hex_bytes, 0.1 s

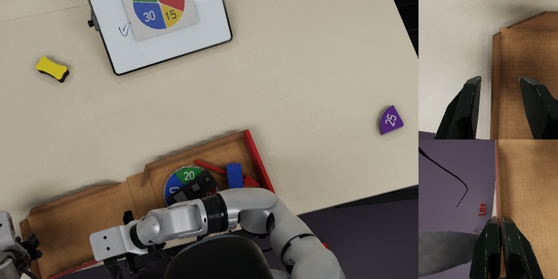R -197 889 47, -68 67 -28, -35 4 94, 3. L -369 890 71, -16 89 42, 93 0 36, 35. Camera 929, 0 95 31, 100 0 0

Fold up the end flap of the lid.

800800800800800800FFF7C67B27B57BB8BB826A56
